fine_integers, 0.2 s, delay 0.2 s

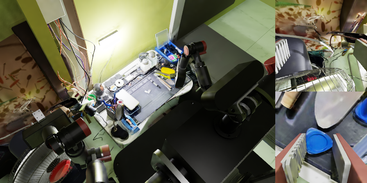R 376 -321 14, 0 1 -100, 65 -76 -1, 28. L 458 380 346, 74 3 -67, 2 -100 -3, 70. Camera -14 318 1073, 40 -34 -85, -64 -77 0
37649,-32084,1400,-29407,-10841,-64,2786,45842,38036,34622,-28397,-17,-12547,7000

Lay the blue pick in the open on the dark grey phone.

38808,-27499,4190,-29145,-11491,-170,2406,45871,38062,34640,-28383,-8,-12553,7000
